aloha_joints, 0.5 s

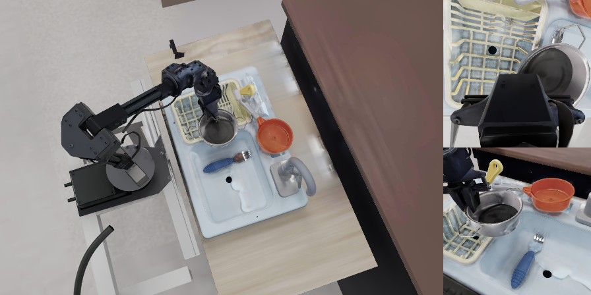R joints 25 -12 33 -13 69 16, 222 61 147, 4 -23 -97, 23 -94 23, 6. Camera 140 -277 1036, 9 26 -96, 95 -32 0
[0.443, -0.216, 0.568, -0.228, 1.213, 0.279, 0.13]

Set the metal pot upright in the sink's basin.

[0.128, -0.381, 0.731, -0.213, 1.064, -0.309, 0.00]
